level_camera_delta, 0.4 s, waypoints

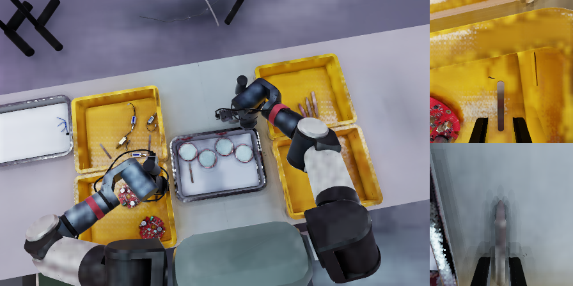R 113 1151 404, 0 100 3, -15 -3 99, 15. L -231 1125 126, 1 100 1, 100 -1 -3, 19. Camera 1168, -1 97 26, 100 1 0

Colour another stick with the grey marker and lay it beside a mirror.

R501504500500500500499 L501528503499499500501
